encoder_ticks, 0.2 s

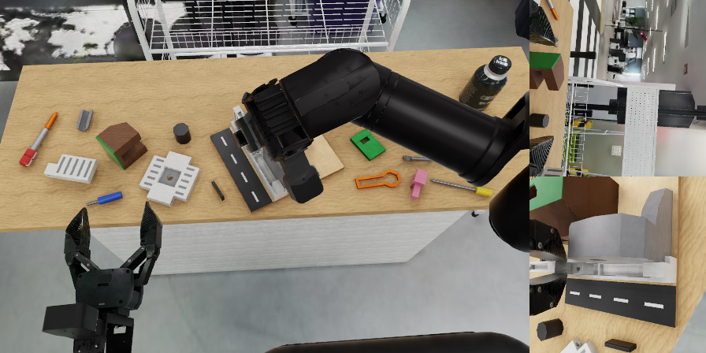R joints -74 -14 75 -77 59 -52 63, 552 57 184, 47 16 -87, -43 90 -6, 14. L joints 46 13 5 -136 16 -4 7, 403 279 234, 100 3 5, 3 -100 7, 95. Camera 136 55 827, 45 -2 -89, -5 -100 0
1202,1892,2900,1177,2718,1459,2767,14,2574,2195,2104,503,2225,2002,2133,95

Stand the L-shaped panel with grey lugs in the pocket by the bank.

1207,1892,2903,1179,2724,1462,2763,0,2574,2195,2104,503,2225,2002,2133,95
